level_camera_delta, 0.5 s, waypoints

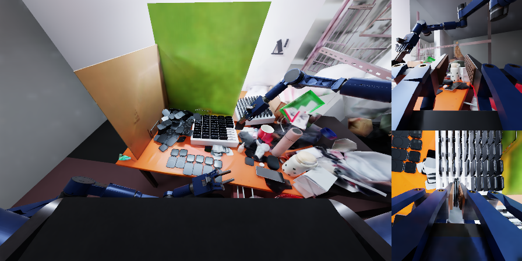R 307 494 548, -43 90 6, 14 0 99, 7. L 157 518 195, 91 -39 17, 18 0 -98, 29. Base. Camera 682, 0 73 68, 100 0 0

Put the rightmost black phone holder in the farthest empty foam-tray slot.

R502502512500502499493 L500500500500500500501 B500500500
